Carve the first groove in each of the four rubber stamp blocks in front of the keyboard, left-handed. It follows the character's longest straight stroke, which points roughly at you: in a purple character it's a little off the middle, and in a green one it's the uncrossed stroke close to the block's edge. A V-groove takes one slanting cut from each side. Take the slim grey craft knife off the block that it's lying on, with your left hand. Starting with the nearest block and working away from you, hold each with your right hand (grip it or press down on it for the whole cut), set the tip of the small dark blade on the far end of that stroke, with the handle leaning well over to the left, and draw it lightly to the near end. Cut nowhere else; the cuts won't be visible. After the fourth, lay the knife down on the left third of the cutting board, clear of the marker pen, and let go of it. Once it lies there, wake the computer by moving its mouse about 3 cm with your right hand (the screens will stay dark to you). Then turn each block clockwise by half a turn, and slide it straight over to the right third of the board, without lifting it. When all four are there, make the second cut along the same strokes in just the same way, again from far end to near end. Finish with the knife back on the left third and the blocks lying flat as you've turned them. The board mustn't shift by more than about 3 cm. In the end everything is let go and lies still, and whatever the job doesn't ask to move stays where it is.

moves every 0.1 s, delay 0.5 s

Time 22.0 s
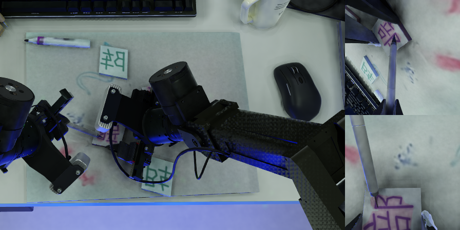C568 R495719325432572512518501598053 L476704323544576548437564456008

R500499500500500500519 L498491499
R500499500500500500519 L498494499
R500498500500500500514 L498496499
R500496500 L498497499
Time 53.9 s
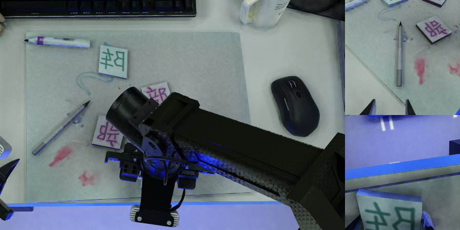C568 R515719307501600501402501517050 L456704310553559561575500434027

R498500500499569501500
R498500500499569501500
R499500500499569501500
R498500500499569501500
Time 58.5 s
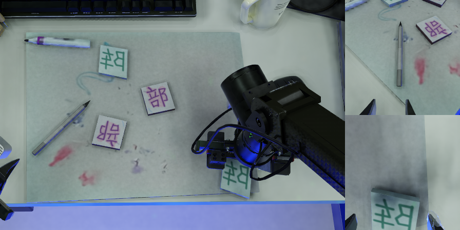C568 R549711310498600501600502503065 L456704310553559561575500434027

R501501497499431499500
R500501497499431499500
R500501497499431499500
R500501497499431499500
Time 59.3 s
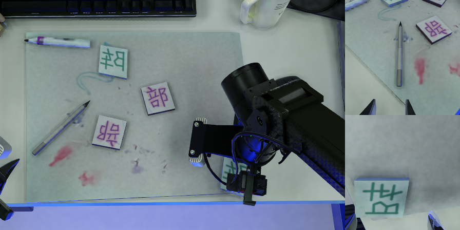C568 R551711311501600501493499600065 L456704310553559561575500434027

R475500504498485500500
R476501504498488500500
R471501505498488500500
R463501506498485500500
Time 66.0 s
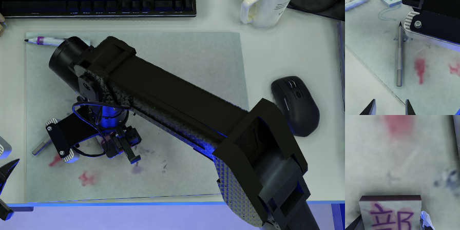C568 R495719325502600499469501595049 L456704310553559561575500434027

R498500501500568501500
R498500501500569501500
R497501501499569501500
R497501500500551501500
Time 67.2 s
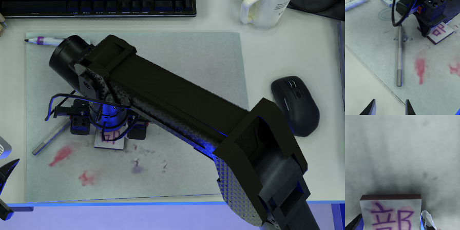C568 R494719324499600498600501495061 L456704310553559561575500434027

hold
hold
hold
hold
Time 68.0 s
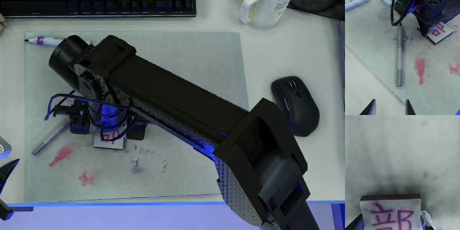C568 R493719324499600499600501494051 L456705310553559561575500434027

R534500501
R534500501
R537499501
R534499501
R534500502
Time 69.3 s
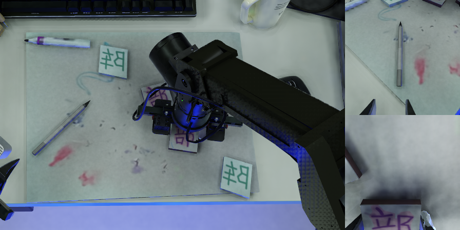C568 R528719325499600499600501493050 L456705310553559561575500434027

R501483498500499500508
R501470498
R501475499500476500500
R502490497500452499500
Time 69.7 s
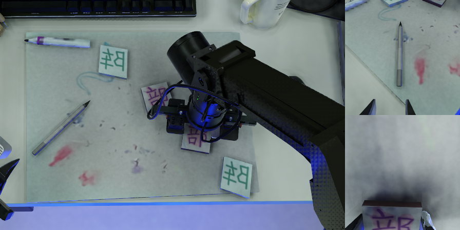C568 R532719325499600499600501493055 L456705310553559561575500434027

R503500496499437498500
R502500497500432498500
R501500497500431498500
R501500498500431498500
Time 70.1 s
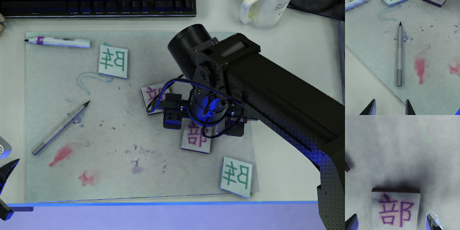C568 R532711326498600501600502501062 L456705310553559561575500434027

R501500498500431499500
R501500498499431499500
R501500497499432499500
R501500497500432499500
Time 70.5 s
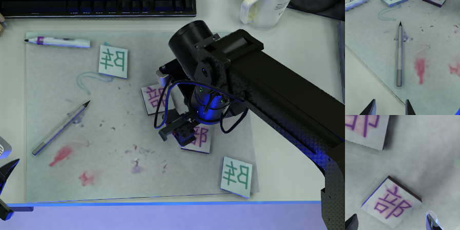C568 R533711326500600500570500571062 L456705310553559561575500434027

R501500498500432499500
R501500498500431499500
R501499498500431499500
R501499497500431499500
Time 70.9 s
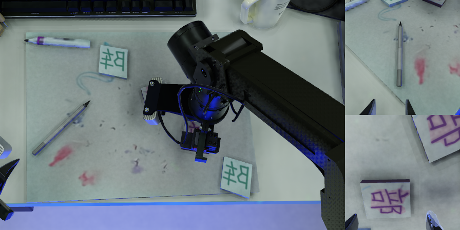C568 R533711327501600500495500600062 L456705310553559561575500434027

R501499497499446499500
R501500497499461499500
R490500507499472499500
R479499518498476500500
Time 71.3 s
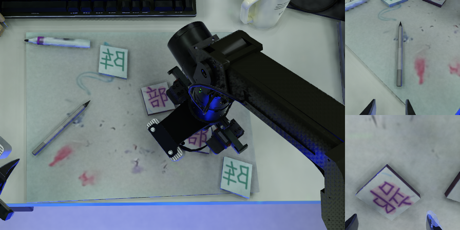C568 R533712327501600501423500563062 L456705310553559561575500434027

R483501513498484500500
R486503510497487499505
R484503510497488499505
R482503513498488499500
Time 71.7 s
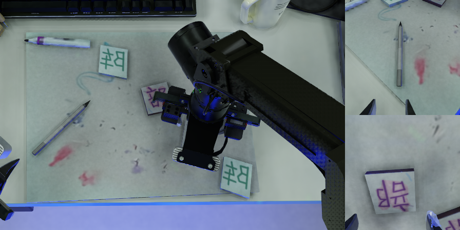C568 R531711329501600502401501514062 L456705310553559561575500434027

R486502509497489499500
R492502504497493499500
R494503502497493499500
R495503502497492499500
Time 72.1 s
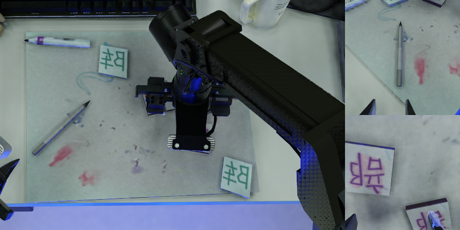C568 R523711336501600503400501496067 L456705310553559561575500434027

R495503502498492500500
R495502501498493500500
R495502501498493500500
R495502501498493499500
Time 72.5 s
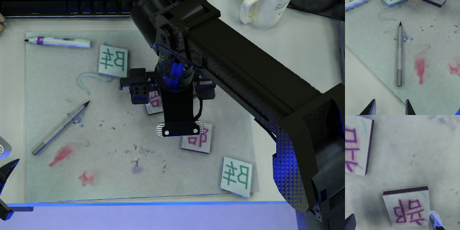C568 R518712340501600502401501486067 L456705310553559561575500434027

R496502501498494499500
R497502499497496499500
R500502498497497500500
R502501496
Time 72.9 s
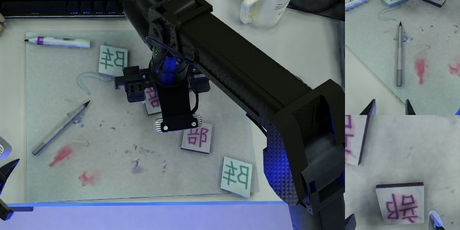C568 R515712343501600502402501478067 L456705310553559561575500434027

R502501496
R502501496
R502501496
R501501497
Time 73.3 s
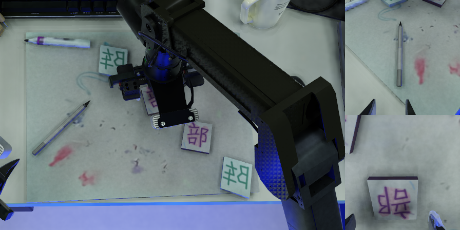C568 R514713344501600502404502473067 L456705310553559561575500434027

R501500498
hold
hold
hold
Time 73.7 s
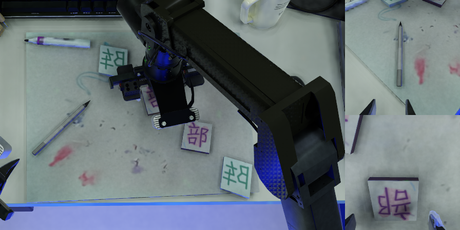C568 R514713343501600501404501472067 L456705310553559561575500434027

hold
R500505500
R499509501501500500500
R499510502
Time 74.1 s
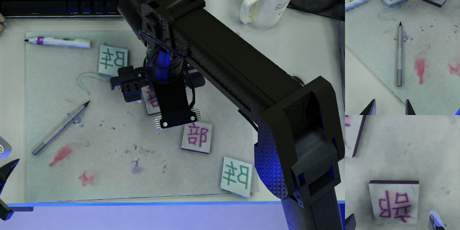C568 R514713343501600500404501472067 L456705310553559561575500434027

R498508503
R498508502
R499508502
R499509501502500500500
R499508501
R499504502
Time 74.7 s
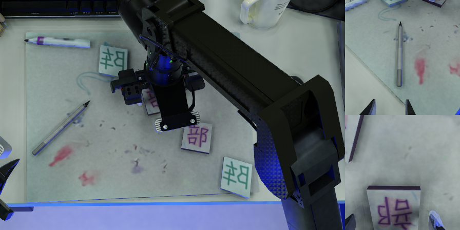C568 R514716343501600500404501472067 L456705310553559561575500434027

R498499503
R499499502
R499499502
R499499502501500500476
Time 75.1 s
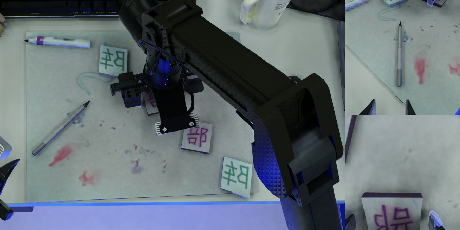C568 R514719342501600500404501472067 L456705310553559561575500434027

R499499501501500500476
R500499501501500500485
R500499501500500500493
R500499500500500500494
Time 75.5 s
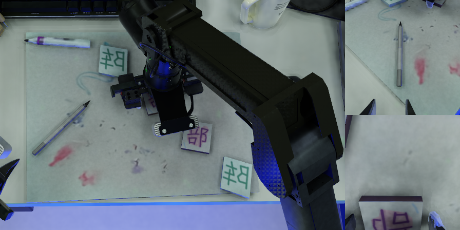C568 R514719343501600500404501472067 L456705310553559561575500434027

R500499500500500500494
R500500500500524500490
R500500500500548501490
R500500500499563501504
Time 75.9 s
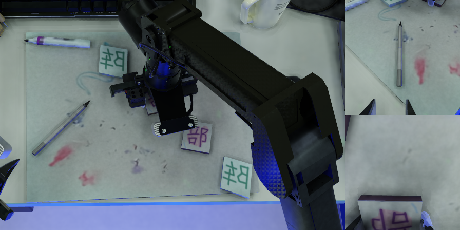C568 R514719343501600501404501472049 L456705310553559561575500434027

R500500500499567501500
R500499500499568501500
R500500500499568501500
R499500500499568501500
R499501500499568501500
R499501499499569501500
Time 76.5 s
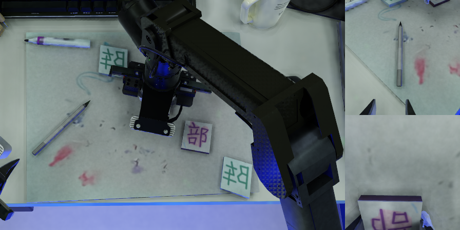C568 R515719343501600501407501536049 L456705310553559561575500434027

R499502499499569501500
R499502499499568502500
R499502500499568502500
R499502500499568502500
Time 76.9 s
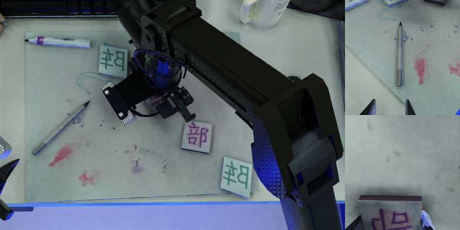C568 R515719343502600500463500593049 L456705310553559561575500434027

R499502500499569502500
R499502501499565502500
R499502501499561502500
R499501501499539501514
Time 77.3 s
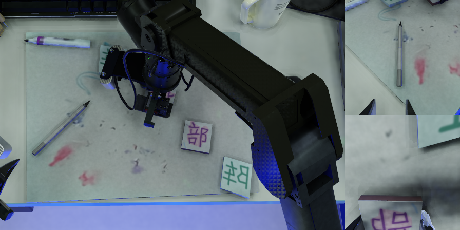C568 R515719342501600499544500590049 L456705310553559561575500434027

R498501500499518501500
R499501500499506501496
R499502500499502501489
R499502500500501501493
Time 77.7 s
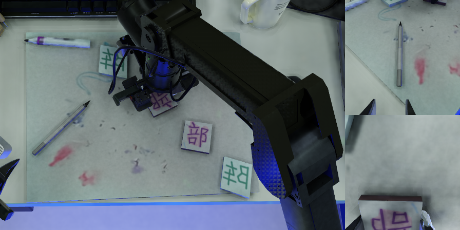C568 R515719341500600499595500532049 L456705310553559561575500434027

R499502500
R499502500
hold
hold
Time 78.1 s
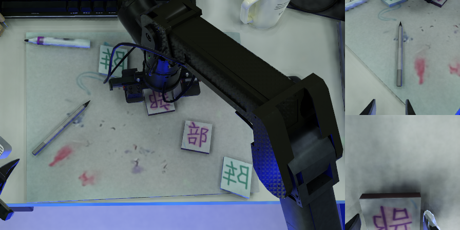C568 R515719341500600499599500517051 L456705310553559561575500434027

R514501501
R529501502
R541499504
R544500505
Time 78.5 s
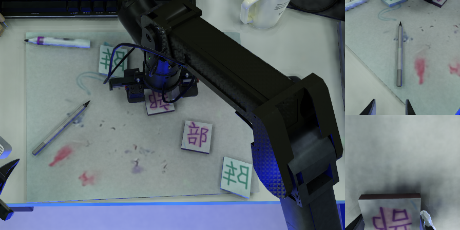C568 R515719341499600499599501517051 L456705310553559561575500434027

R539499504
R538499503
R540499503
R535499503
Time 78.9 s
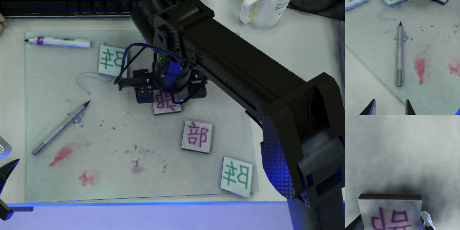C568 R522719342497600498599503515050 L456705310553559561575500434027

R531500502
R529499502501498498500
R520499501
R511499501
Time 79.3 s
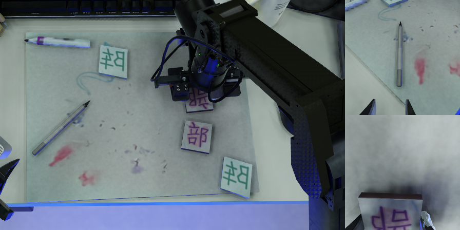C568 R537719343497600498599503515050 L456705310553559561575500434027

R503497501501498498513
R502495500501498498513
R501482500500499499508
R501468500
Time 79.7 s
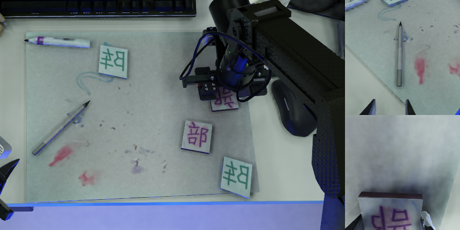C568 R547720343498600498599503515050 L456705310553559561575500434027

R500473500501475499500
R501487499501451499500
R501498498500436498500
R501499499501432498500
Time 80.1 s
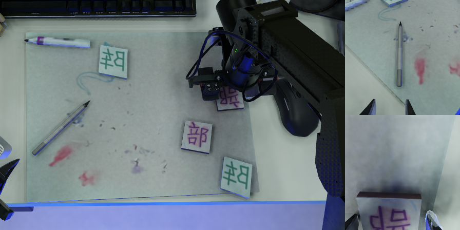C568 R547718343499600498599502515062 L456705310553559561575500434027

R501499499501432498500
R501499499501431498500
R500498500501431498500
R500498500501431498500
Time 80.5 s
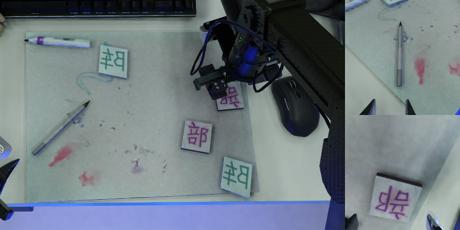C568 R548712344499600499582502557062 L456705310553559561575500434027

R500498500501431498500
R500498499501431499500
R500498499501452499500
R500497499500473499500
